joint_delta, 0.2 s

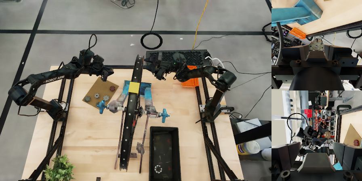R joints -47 103 44 62 -39 -89, 264 -65 215, 14 99 1, 1 1 -100, 66. L joints 50 81 46 -3 23 -9, 241 143 166, 27 -79 -56, 76 53 -37, 37. Camera -290 -5 1033, 42 0 -91, 0 -100 1

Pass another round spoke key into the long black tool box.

R500500500500500500501 L494595521705611567463
